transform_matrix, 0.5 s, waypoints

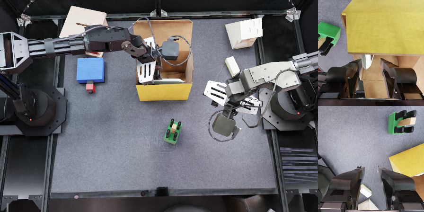R -59 -180 229, 0 8 -100, 38 92 8, 23. L 76 5 188, -8 -43 -90, 100 -3 -7, 34. Camera -285 9 1010, 29 0 -96, -2 -100 -1
right matrix: -0.924 0.382 0.004 -0.059 0.381 0.921 0.081 -0.180 0.027 0.077 -0.997 0.229; gripper: 0.023
left matrix: -0.004 0.997 -0.078 0.076 0.900 -0.030 -0.434 0.005 -0.435 -0.072 -0.897 0.188; gripper: 0.034

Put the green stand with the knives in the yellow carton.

right matrix: -0.999 0.039 -0.002 -0.069 0.039 0.996 0.076 -0.146 0.005 0.076 -0.997 0.230; gripper: 0.024
left matrix: -0.147 0.989 -0.027 0.042 0.865 0.115 -0.489 0.022 -0.480 -0.095 -0.872 0.235
